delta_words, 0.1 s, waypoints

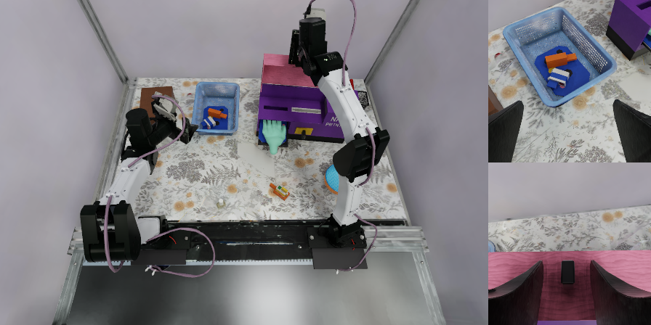R 206 601 737, 8 40 91, 100 0 -9, 45. L -188 729 552, 54 21 82, 84 0 -55, 92. Camera 940, 2 88 47, 100 -2 0

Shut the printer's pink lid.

R near 2 tipaway 0 open 1 L right 0 tipaway 0 open 1
